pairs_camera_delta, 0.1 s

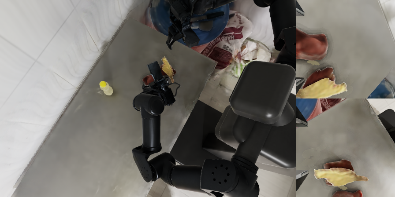R 148 -277 973, 8 35 93, -89 45 -9, 74. L 29 -85 983, -22 -30 93, 91 -41 8, 98. Camera 1055, 0 -21 -98

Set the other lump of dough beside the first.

R: grip=+1 | L: position x=-1 y=-2 z=-8 rotation rx=-0.2 ry=-0.5 rz=+0.2 grip=+2
